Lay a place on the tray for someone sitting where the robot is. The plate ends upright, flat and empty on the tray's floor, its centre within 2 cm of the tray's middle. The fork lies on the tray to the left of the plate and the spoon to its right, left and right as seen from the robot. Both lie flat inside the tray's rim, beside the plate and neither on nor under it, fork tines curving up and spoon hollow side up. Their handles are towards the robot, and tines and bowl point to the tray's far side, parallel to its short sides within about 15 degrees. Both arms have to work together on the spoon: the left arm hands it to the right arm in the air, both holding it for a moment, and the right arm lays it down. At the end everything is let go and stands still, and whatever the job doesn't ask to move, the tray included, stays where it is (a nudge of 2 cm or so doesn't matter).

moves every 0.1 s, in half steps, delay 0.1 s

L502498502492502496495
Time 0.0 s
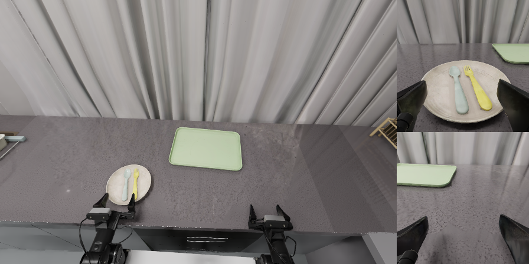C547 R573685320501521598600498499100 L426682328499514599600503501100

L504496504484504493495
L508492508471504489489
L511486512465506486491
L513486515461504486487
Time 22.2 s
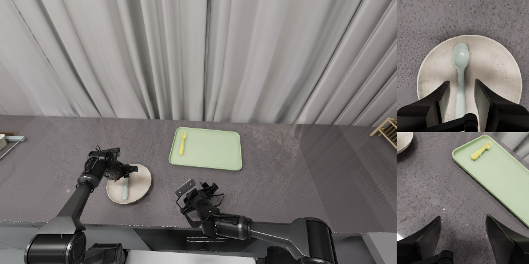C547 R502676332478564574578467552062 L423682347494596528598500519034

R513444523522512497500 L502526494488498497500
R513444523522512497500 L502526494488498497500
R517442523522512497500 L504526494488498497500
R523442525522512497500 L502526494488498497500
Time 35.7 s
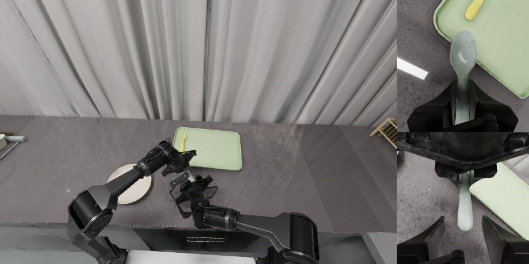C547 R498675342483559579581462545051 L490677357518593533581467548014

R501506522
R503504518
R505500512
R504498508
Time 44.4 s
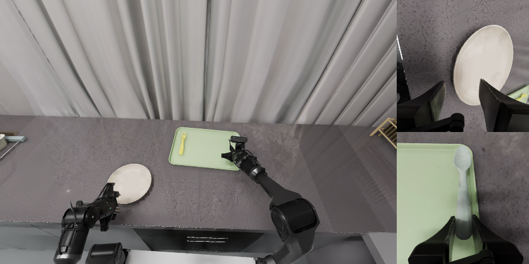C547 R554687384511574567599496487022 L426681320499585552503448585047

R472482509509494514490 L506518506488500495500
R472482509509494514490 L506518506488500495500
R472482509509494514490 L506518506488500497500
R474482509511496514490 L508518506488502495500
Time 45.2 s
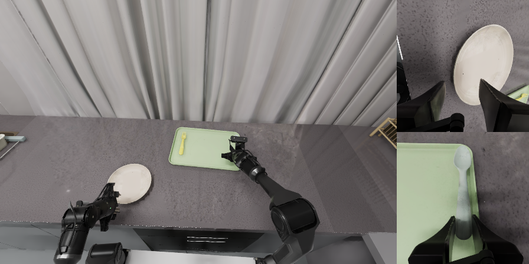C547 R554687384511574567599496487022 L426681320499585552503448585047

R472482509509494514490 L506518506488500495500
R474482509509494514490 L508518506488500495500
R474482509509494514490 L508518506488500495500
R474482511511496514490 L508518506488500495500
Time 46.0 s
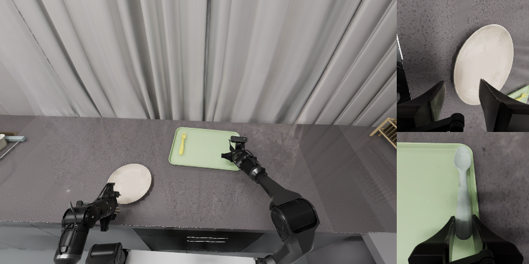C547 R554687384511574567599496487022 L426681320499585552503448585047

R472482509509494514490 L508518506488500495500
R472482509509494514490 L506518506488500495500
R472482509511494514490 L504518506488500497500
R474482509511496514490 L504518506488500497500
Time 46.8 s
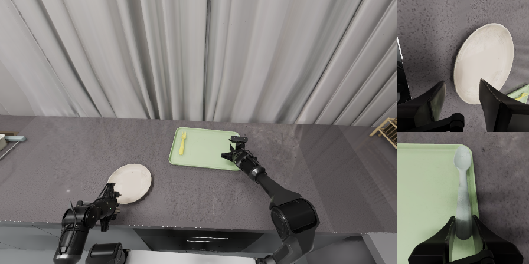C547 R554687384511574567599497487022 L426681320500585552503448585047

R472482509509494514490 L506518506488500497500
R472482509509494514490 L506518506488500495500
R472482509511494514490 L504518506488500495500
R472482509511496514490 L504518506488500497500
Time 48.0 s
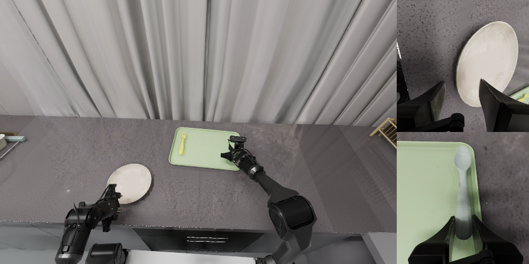C547 R554689385511574566599496487022 L427684321501585552503448585047

R455486518509490514490 L507530518494500496500
R455486518509492514490 L507530518494500496500
R455488516509492514490 L505530518494500496500
R455490516509492514490 L505530518494500498500
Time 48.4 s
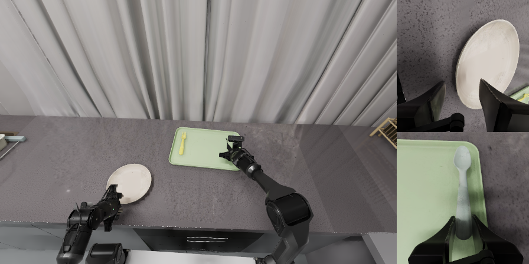C547 R552690387511575566599496489022 L427686322501584554503446584047

R459488514509492514490 L505530518494500498500
R461490514509492514490 L507532518494500496500
R463490514509492512490 L505534518492500496500
R463488514509492514490 L507532516492500496500
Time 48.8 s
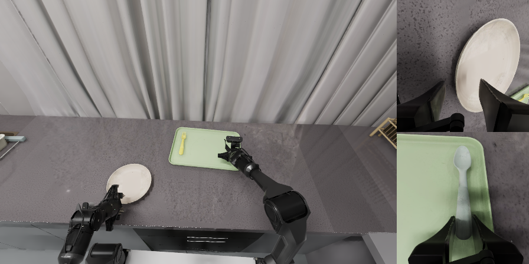C547 R551692387511576564599495490022 L427688323501583555503445583047

R463490514507494514490 L505532516492500498500
R464490512507494512490 L507534514492500496500
R464490510507494514490 L505532514492500496500
R466490507507494514490 L505534514492500496500
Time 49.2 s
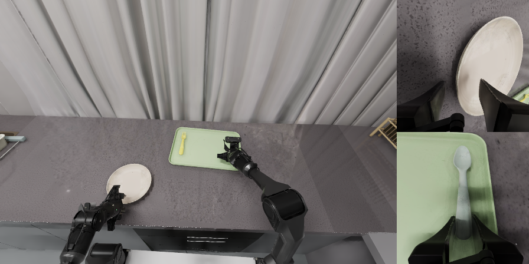C547 R550694388511577563599494490022 L428690324501583556504444583047

R468490507507494514490 L505534512492500498500
R466488507507494514490 L505532512492498496500
R466490507507494514490 L504532510490498496500
R466494505507494514490 L504534508488498497500
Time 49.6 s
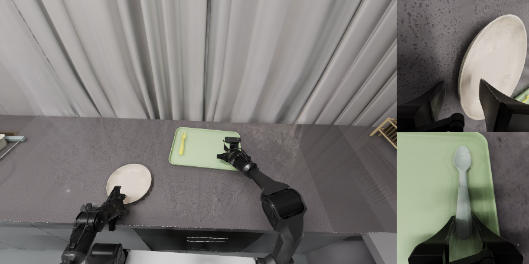C547 R550695388511577563599494490022 L428693324501583556504444583047

R466496505507494512490 L504534508486500499500
R466500505505494512490 L504532508484500499500
R468504505503496512490 L502532506484500499500
R500500500500500500490 L500500500500500500500
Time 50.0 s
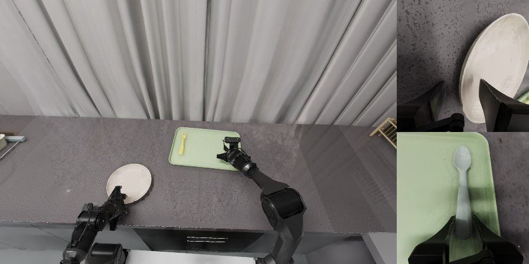C547 R550695389511577563599494491022 L428694325501583556504444583047

R500500500 L500500500
R496500498 L500508500
R488500499500500506490 L502514500492500498500
R486500499500500508490 L502518502490500498500
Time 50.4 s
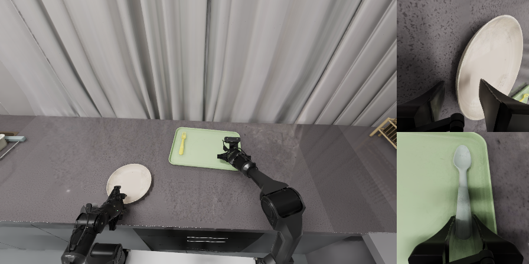C547 R551695389513577563599490491022 L428692325501581559504441581047

R486500499500500508490 L502518502490500498500
R484500499502498508490 L502518502490500498500
R484500499502498508490 L502518502490500498500
R484500499502498510515 L502518502490500498460
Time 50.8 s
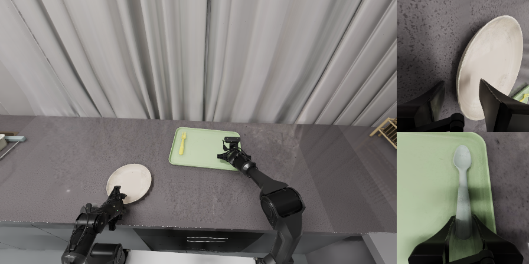C547 R551695389514577563599490491022 L428692325501581559505441581047

R484500497500498510515 L502518502490498498460
R484500497500498510512 L502518502490498498468
R480500497502498510500 L504518502490498496488
R480500497502498510500 L504516504490500498500
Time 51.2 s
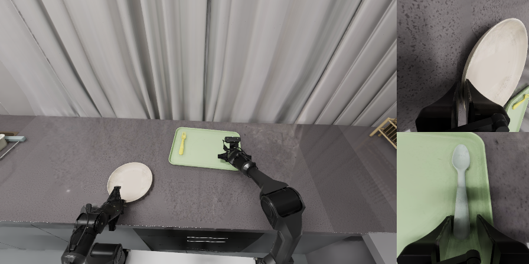C547 R552695389514577563599489491035 L427693325501581558504442581005

R480500497502498510500 L504514506492500498500
R480500497502498510500 L504514506492500498500
R480478491507496512500 L503484512490500496497
R479456487511496514500 L503456518486500497497
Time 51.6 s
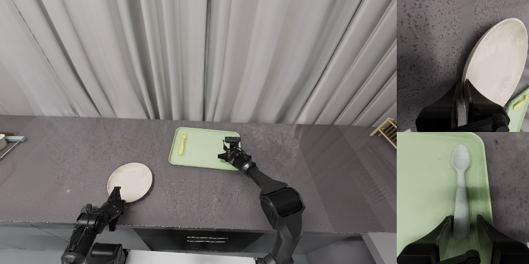C547 R552695389514577563599489490036 L427693324501582558505442582005

R491430476515486515500 L508422536486502497497
R503406470519478519500 L514404551484504495497
R511412471519470519500 L525428569488508495497
R511430477517468519500 L535458579490512494497
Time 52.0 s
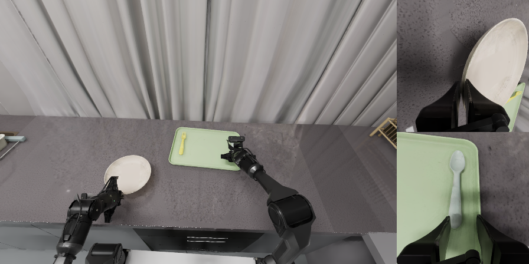C547 R555688385509576565600492496036 L428678329501583555505445583005

R507442484517466517500 L544482584494514494497
R507446488517468517532 L550494588496516492497
R510442494521470517532 L556500592500516492497
R514438495521474517517 L560502595504516494497
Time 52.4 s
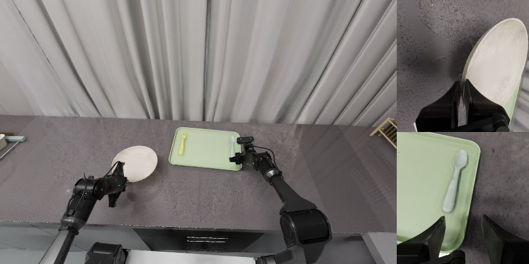C547 R559684380495577564599496512050 L432673338505585553511447584005

R506450502519484515500 L545506572502512494497
R508450502519486515532 L549502570504510494497
R514448499517486517532 L557502574504512494497
R522444495517482517518 L568500585506514494497
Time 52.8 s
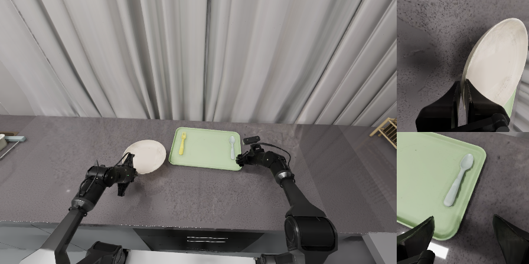C547 R562679377482575564596499528082 L439673348510585552517447583005

R512450503517490517500 L549500566506510494497
R499454512519498515500 L555500564506510494497
R491460518517506515500 L565500567506512494497
R491462520515510515500 L577498575508514492497
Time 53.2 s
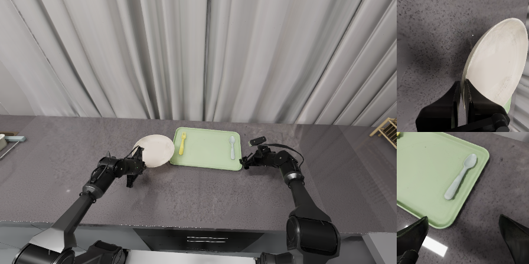C547 R566677374473574562592501540099 L448673357515584553523445580005

R491464520515510515500 L557500560506508494497
R491464518515510515500 L560498555506508492497
R491464520515510515500 L571496559506510492497
R491464520515510515500 L581494567510512492497
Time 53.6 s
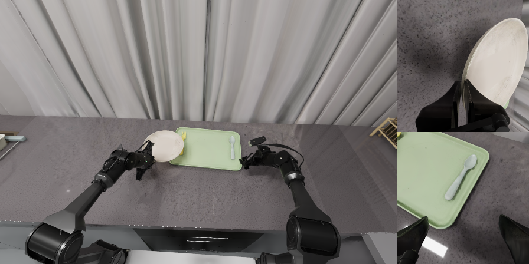C547 R566676374473574562592501540099 L456674365520583553528444578005

R491466520515510515500 L562494551508508492497
R491466520515510515500 L564494547508508492497
R491466520515510515500 L574490551508510492497
R491466520513510515500 L589488556510512490497
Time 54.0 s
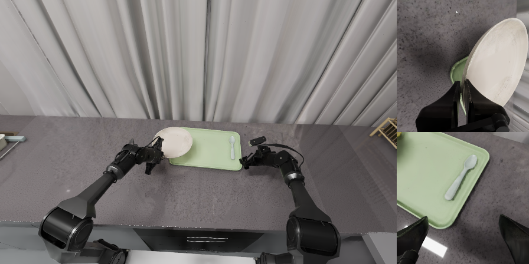C547 R566676374473574562592500540099 L466674371524582552533442575005

R491466520513510517500 L566490545510508492497
R491466520513512517500 L568488541510508490497
R491466520515512515500 L578486543510510490497
R491466520515512515500 L592482548510512490497
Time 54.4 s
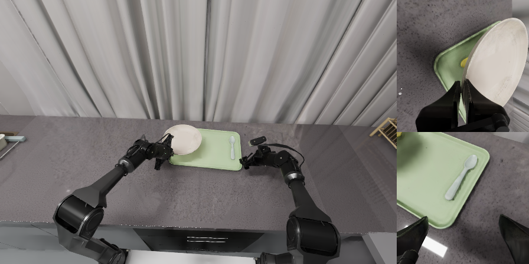C547 R566676374472574562592501540099 L476674377528581552537441572005

R491466520515510515500 L572482537510508490497
R491466520515512515500 L572482533510508490497
R491466520515512515500 L578480533510508490497
R491466520513512517500 L586476534509510488497
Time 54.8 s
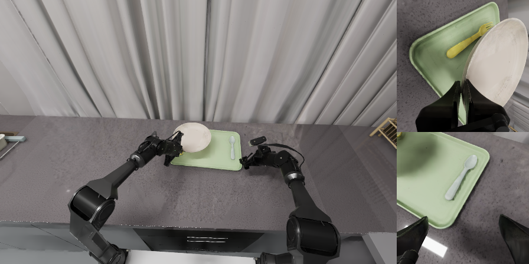C547 R566676374472574562592501540099 L487675381532580551540439569005

R491468520513512515500 L571478527510508490497
R491468520515510515500 L557490520506506492497
R491466520515510515500 L547498516504506494497
R491468520515510515500 L541500514504504494497
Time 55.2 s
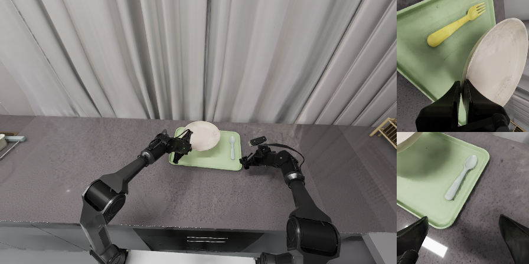C547 R566676374472574562592501540099 L496675384535578551542438566005

R491468520513512515500 L536498510504504494497
R491468520513512515500 L534492508504504494497
R491468520513512517500 L530488509506502494497
R491468520515510515500 L528486509506502492497
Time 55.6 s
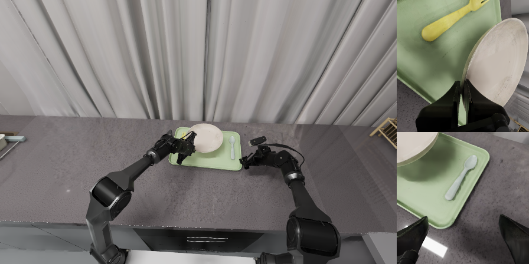C547 R566676374472574562592501540099 L500679385536580548545440566005

R491468520515510515500 L526486509504502492497
R491468520515510515500 L527484511506502492497
R491468520513512515500 L524482509506502494497
R493468520513512515500 L522478505506502494497
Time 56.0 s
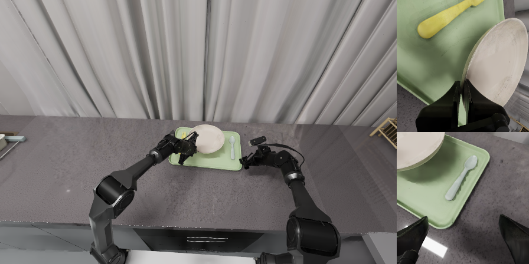C547 R566676374472574562591501540099 L502682386536581547546441566005

R491468520513512515500 L518476505506502492497
R491468520515510515500 L514474505506500492497
R491468520515510515500 L512474505506500492497
R493468520513510515500 L512474505506500492497
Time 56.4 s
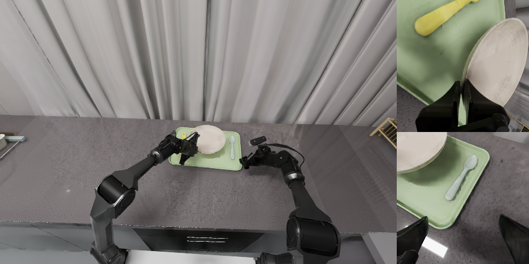C547 R566676374472574562592501540099 L503682386536581547546441566005

R493468520513512515500 L512474505506500492497
R491468520513512515500 L512474505506500492497
R491468520513512515500 L512474505506500492497
R491468520515510515500 L512474505506500492497
R491468520515510515500 L512474505506500492497
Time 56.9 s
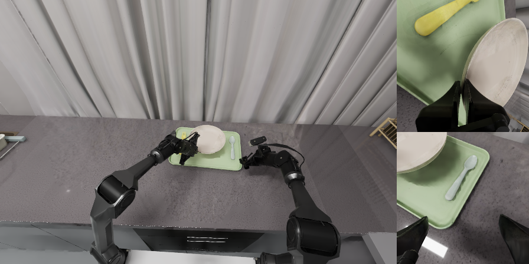C547 R566676374472574562592501540099 L503682386536581547546441566005

R491468520515510515500 L512476505506500494497
R491468520513512515500 L510482504506500494497
R491468520513512515500 L508486504
R491468520513512515500 L506488504
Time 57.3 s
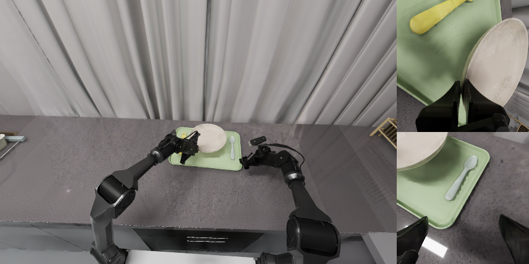C547 R566676374472574562591501540099 L504680386537579548545439565005

R491468520515510515500 L504490502
R491468520515510515500 L504490502
R491468520513510515500 L504490502
R493468520513512515500 L504490502
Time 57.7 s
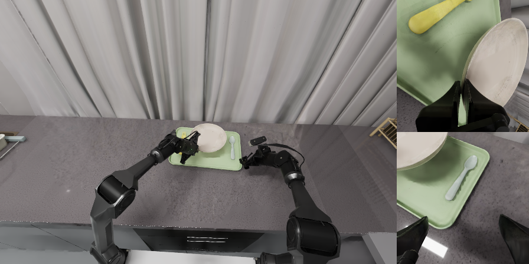C547 R566676374472574562592501540099 L504680387537579548545439565005

R491468520513512515500 L504490502
R491468520513510515500 L504490502
R491468520515510515500 L504490502
R491468520515510515500 L504492502
R491468520513510515500 L502494500
R493468520513512515500 L502496498
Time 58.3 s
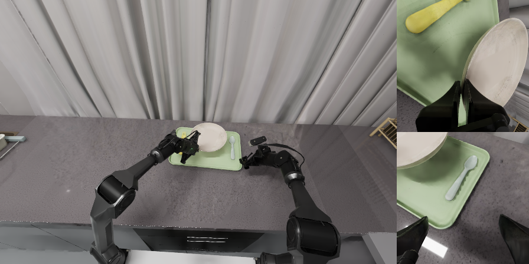C547 R566676374472574562592501540099 L504680387538578549544438565005

R491468520513512515500
R491468520513512515500
R491468520515510515500
R491468520515510515500 L500496498
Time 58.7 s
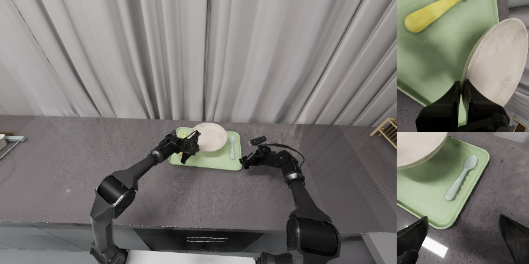C547 R566676374472574562592501540099 L505680387538578549544438565005

R493468520513510515500 L500496498
R493468520513510515500 L498496500
R491468520513512515500
R491468520515512515500
R491468520515510515500 L500496500
R491468520515510515500 L496502498498500502497
R491468520513512515500 L494508496
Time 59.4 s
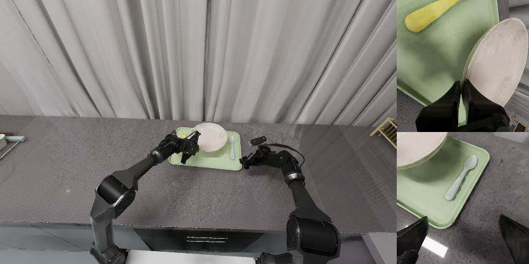C547 R566676374472574562591501540099 L505680387538578549544438565005

R491468520513512515500 L494510496
R491468520513512515500 L492514496496500504497
R491468520515510515500 L492514496496500504497
R491468520515510515500 L490514498
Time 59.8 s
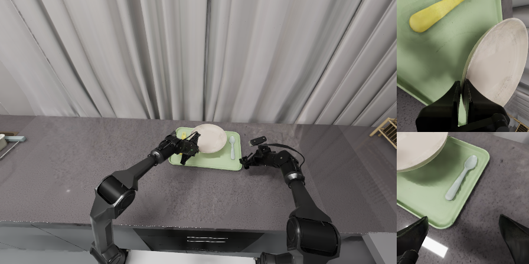C547 R566676374472574562592501540099 L504681386538579548545439565005

R491468520515510515500 L488518497494498504497
R491468520513512515500 L488520497494498504497
R491468520513512515500 L488518497494498504497
R491468520513512515500 L488522497494498504497
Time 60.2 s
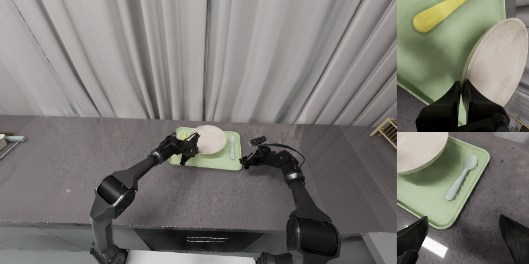C547 R566676374472574562591501540099 L504683385537580547545440566005

R491468520515510515500 L488524499494498504497
R491468520515510513500 L488524499494498504497
R491468520515510513500 L490526500494498504497
R491468520513512515500 L490528500494498504497
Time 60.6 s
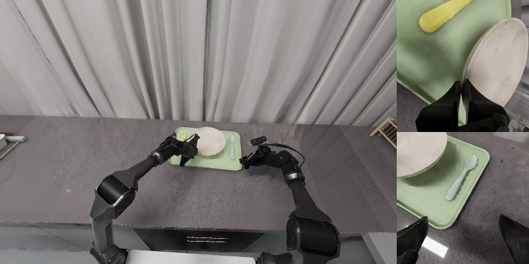C547 R566676374472574562592501540099 L503685385536581546546442567005

R491468520513512515500 L492528502494498504497
R491468520515510515500 L492532502492498504497
R491468520515510515500 L492534502492498506497
R491468520515510513500 L492534502492498506497
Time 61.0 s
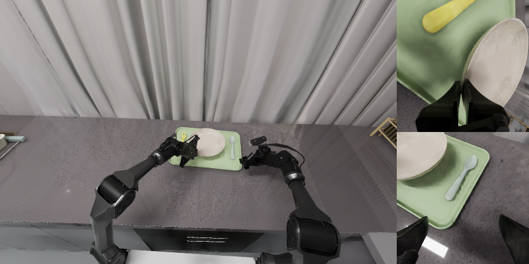C547 R566676374472574562592501540099 L503686384536582545546443568005

R491468520513512515500 L492532502492498504497
R491468520513512515500 L492530502494498504497
R491468520515512515500 L492530500494500506497
R491468520515510515500 L492532500492500506497
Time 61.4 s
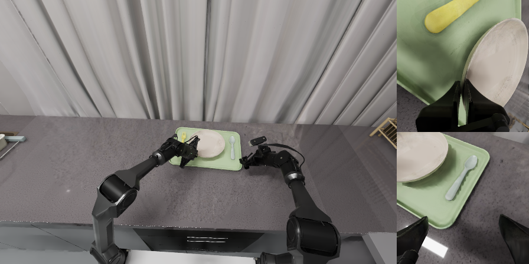C547 R566676374472574562592501540099 L503688384535583544547444568005

R491468520515510513500 L492534500492498506497
R491468520515510515500 L492534500492498506497
R491468520513512515500 L492532500492498506497
R491468520513512515500 L490532500494500506497
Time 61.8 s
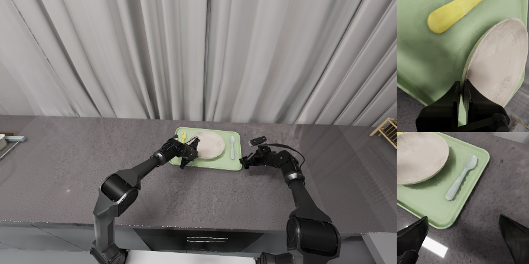C547 R566676374472574562592501540099 L503691384534584542547446569005

R491468520513512515500 L490530500494500506497
R491468520515510515500 L490534498492500506497
R491468520515510513500 L490538498492500506497
R491468520515510513500 L490542498490498506497
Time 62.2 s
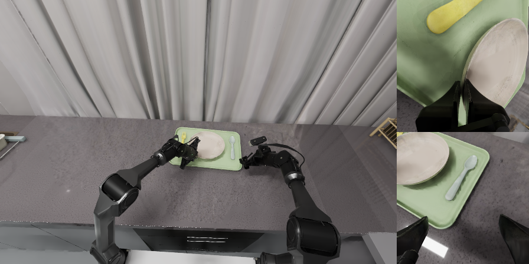C547 R566676374472574562592501540099 L503691385534584543548446569005

R491468520515510515500 L490546496490498508497
R491468520515510515500 L500500500500500500497
R491468520513510515500
R491468520513512515500 L498508500
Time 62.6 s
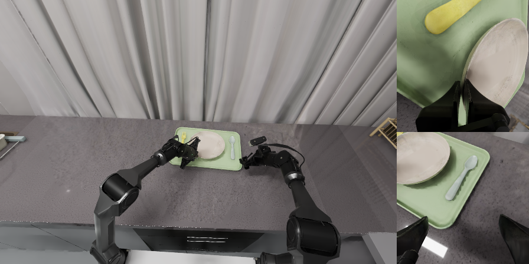C547 R566676374472574562591501540099 L503691385534584543548445569005

R491468520513512515500 L498506500
R491468520513512515500 L498506498
R491468520515510515500 L498508498
R491468520515510515500 L498508498
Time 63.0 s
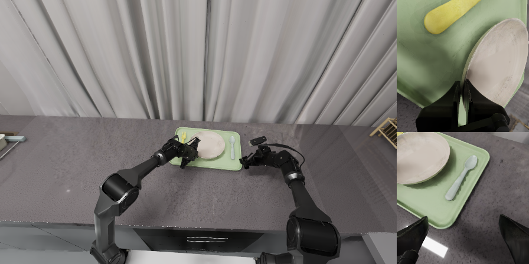C547 R566676374472574562592501540099 L503691385534583543547445569005

R491468520515510513500 L498508498498500502533
R491468520513512515500 L498508498498500502533
R491468520513512515500 L498508498498500502522
R491468520515512515500 L496510496
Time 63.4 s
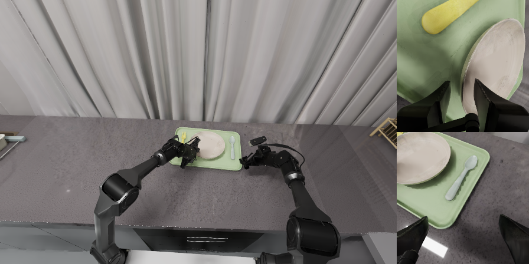C547 R566676374472574562592501540099 L504691385535583544547444568034

R491468520515510515500 L496510494
R491468520515510513500 L496512494
R491468520515510513500 L496512494
R491468520513512515500 L492494490498500502500
R491468520513512515500 L489476486500500500500
R491468520515510515500 L483452479504500498506
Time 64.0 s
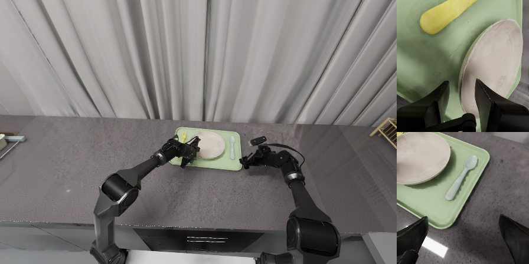C547 R566676374472574562592501540099 L504689386536582545547443567035

R491468520515510515500 L477440471506500498506
R491468520515510513500 L468440459502502500522
R491468520513512515500 L462446454500504504520
R491468520513512515500 L458458450496504506529
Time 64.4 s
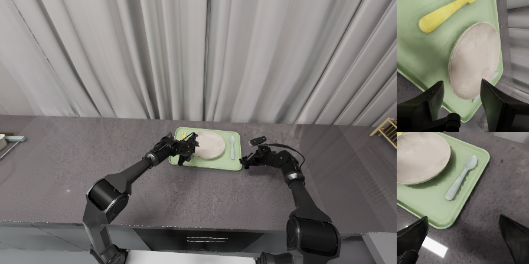C547 R566676374472574562591501540099 L501676382539577550544436563055

R491468520513512515500 L456466450494504508521
R491468520515510515500 L456472452494504508529
R491468520515510513500 L456474452494504510521
R491468520515510513500 L467494467492504508510
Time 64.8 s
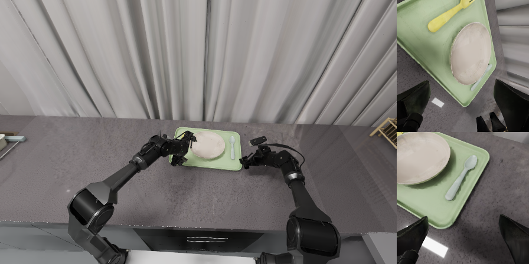C547 R566676374472574562592501540099 L496664374541576551546435560094

R491468520515510515500 L479514483490502508500
R491468520515510515500 L490528494490500508500
R491468520515510515500 L492534496490500508500
R491468520513512515500 L494532498490500508500
